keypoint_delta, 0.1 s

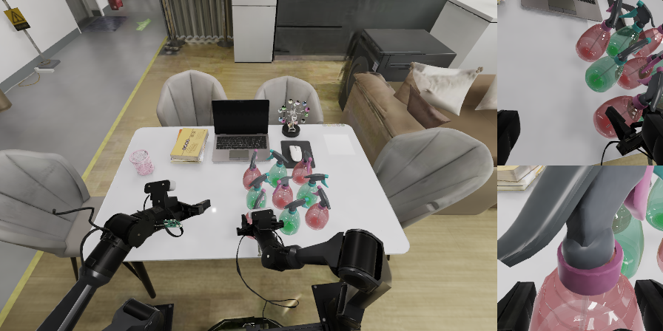R 23 753 410, -24 45 86, 97 9 23, 67. L -168 580 355, 37 64 68, 92 -35 -17, 89. Camera 864, 0 75 66, 100 0 0

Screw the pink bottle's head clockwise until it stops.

R504502502536492520500483502 L493499503497493511485485515
